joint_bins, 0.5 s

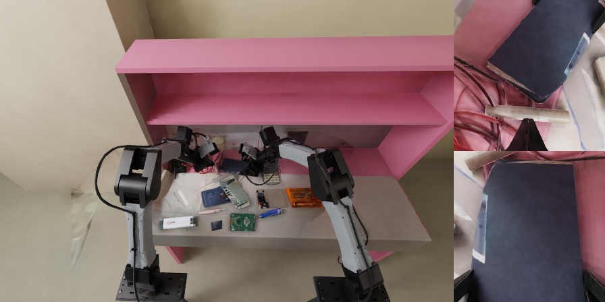R joints 23 143 109 -30 -37 -47, 475 6 15, 9 70 -71, 99 -16 -3, 77. L joints -7 123 84 -26 37 51, 466 152 47, 26 -63 -73, -92 -40 2, 0. Camera -118 50 801, 66 4 -75, 3 -100 -2

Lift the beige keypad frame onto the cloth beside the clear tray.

122 163 196 84 120 108 190 128 128 128 128 128 128 1
